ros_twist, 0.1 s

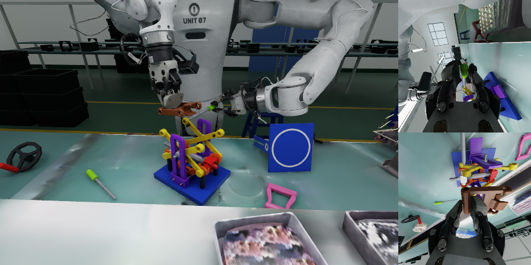R 369 -60 209, 16 13 -98, 60 77 20, 18. L 216 73 151, -40 -88 -27, 15 23 -96, 17. Camera 844 18 394, -87 0 -49, 0 100 0

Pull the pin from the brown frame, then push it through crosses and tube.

right_twist: {linear: {x: 0.003, y: 0.010, z: -0.044}, angular: {x: 0.00, y: 0.00, z: 0.00}}
right_gripper: {position: 0.000}
left_twist: {linear: {x: 0.000, y: 0.000, z: 0.000}, angular: {x: 0.00, y: 0.00, z: 0.00}}
left_gripper: {position: 0.000}
